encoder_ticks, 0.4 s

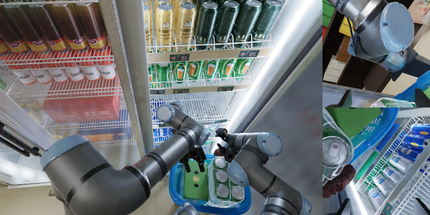R joints 45 -110 132 -125 -66 185, 435 -305 120, 44 13 -89, 64 65 41, 88. L joints 48 -68 92 -65 -142 210, 286 -150 132, -87 -27 -40, 22 51 -83, 87. Camera 73 2 890, 60 0 -80, -1 -100 0
2558,791,3546,622,1298,4148,88,2596,1270,3097,1311,432,4440,87

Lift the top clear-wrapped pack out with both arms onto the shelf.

2361,715,3540,820,1231,4097,88,2556,1424,2931,1428,384,4486,87
